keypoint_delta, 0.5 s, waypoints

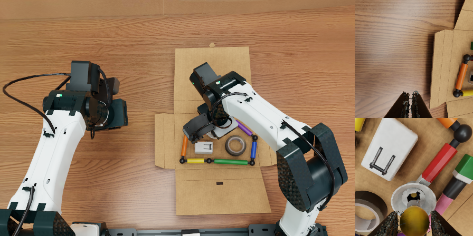R 100 829 287, 1 100 -1, -55 1 84, 24. L -156 745 283, 29 93 24, 95 -31 4, 2. Camera 895, -1 93 36, 100 1 0

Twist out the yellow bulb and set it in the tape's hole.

R496484506492500512502499494 L500500500495502500504499500
